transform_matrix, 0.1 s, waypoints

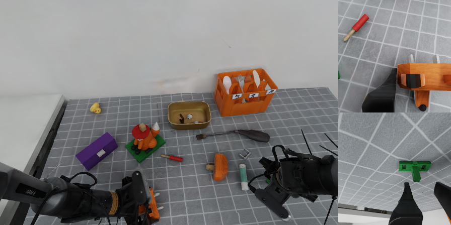R 224 -270 58, 30 -36 -88, 76 65 -1, 40. L 170 116 36, 18 -58 -80, -96 -29 -1, 82. Camera 11 42 616, 66 2 -75, -1 -100 -3
right matrix: -0.581 0.757 0.300 0.224 0.665 0.654 -0.361 -0.270 -0.469 -0.011 -0.883 0.058; gripper: 0.040
left matrix: 0.224 -0.958 0.177 0.170 -0.765 -0.286 -0.577 0.116 0.603 -0.006 -0.798 0.036; gripper: 0.082

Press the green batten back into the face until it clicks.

right matrix: -0.579 0.757 0.303 0.224 0.671 0.654 -0.350 -0.271 -0.463 0.001 -0.887 0.045; gripper: 0.030
left gripper: 0.041
